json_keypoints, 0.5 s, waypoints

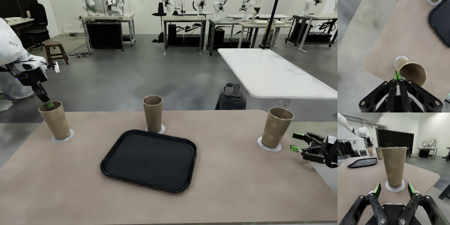R 476 -533 54, 57 81 -10, 82 -57 0, 87. L 614 481 150, 6 -21 -98, -82 -57 8, 5. Camera -85 -31 577, 83 -1 -56, -1 -100 0
{"right": {"points": [407.1, -630.9, 66.1, 431.8, -502.4, 54.3, 519.4, -563.9, 53.9]}, "left": {"points": [607.3, 507.0, 267.2, 604.0, 474.2, 151.2, 624.4, 488.5, 149.2]}}

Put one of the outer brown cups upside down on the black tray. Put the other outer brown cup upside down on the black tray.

{"right": {"points": [407.1, -630.8, 66.2, 432.1, -502.5, 54.3, 519.2, -563.5, 54.0]}, "left": {"points": [606.5, 508.8, 276.7, 594.4, 467.0, 162.1, 635.8, 495.6, 158.4]}}
